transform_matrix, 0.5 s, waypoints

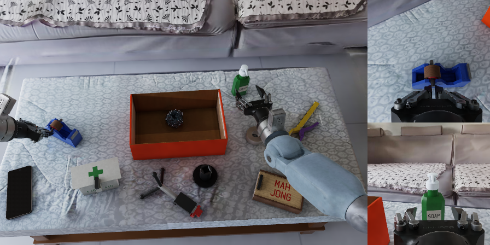R 788 -246 75, 95 17 -26, 18 -98 -1, 70. L 661 396 49, 41 -28 -87, -56 -83 0, 7. Camera 116 -3 967, 52 -2 -85, -5 -100 0
right matrix: 0.254 0.175 0.951 0.788 0.037 -0.984 0.172 -0.246 0.967 -0.009 -0.256 0.075; gripper: 0.070
left matrix: 0.719 -0.561 0.411 0.661 -0.485 -0.828 -0.281 0.396 0.498 0.003 -0.867 0.049; gripper: 0.007

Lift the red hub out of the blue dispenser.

right matrix: 0.254 0.176 0.951 0.788 0.037 -0.984 0.172 -0.246 0.966 -0.008 -0.257 0.075; gripper: 0.071
left matrix: 0.719 -0.560 0.411 0.662 -0.486 -0.828 -0.278 0.397 0.496 0.000 -0.868 0.050; gripper: 0.019
